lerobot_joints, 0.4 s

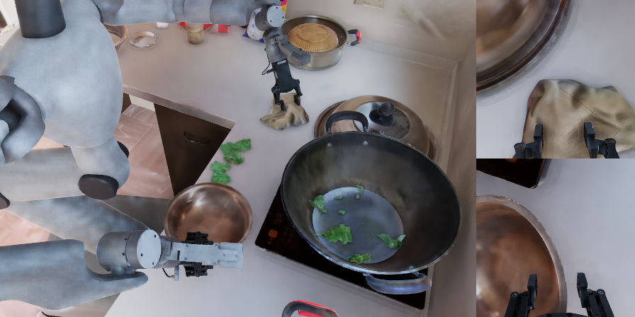R joints -67 79 49 -121 117 45 -15, 344 -276 54, 37 41 -83, 10 -91 -40, 44. L joints -47 52 44 -79 -19 41 -59, 523 260 40, 34 -46 -82, -82 -58 -1, 45. Camera 444 -628 800, -6 65 -76, 100 10 1
{"right_j1.pos": -66.8, "right_j2.pos": 79.4, "right_j3.pos": 49.5, "right_j4.pos": -121.0, "right_j5.pos": 116.9, "right_j6.pos": 44.9, "right_j7.pos": -15.2, "right_grip.pos": 62, "left_j1.pos": -46.6, "left_j2.pos": 51.7, "left_j3.pos": 44.5, "left_j4.pos": -79.4, "left_j5.pos": -19.1, "left_j6.pos": 41.0, "left_j7.pos": -58.6, "left_grip.pos": 63}

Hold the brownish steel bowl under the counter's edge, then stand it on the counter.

{"right_j1.pos": -67.1, "right_j2.pos": 80.5, "right_j3.pos": 48.7, "right_j4.pos": -120.5, "right_j5.pos": 116.7, "right_j6.pos": 43.8, "right_j7.pos": -14.9, "right_grip.pos": 60, "left_j1.pos": -46.3, "left_j2.pos": 51.4, "left_j3.pos": 44.7, "left_j4.pos": -78.9, "left_j5.pos": -19.1, "left_j6.pos": 40.7, "left_j7.pos": -58.3, "left_grip.pos": 62}
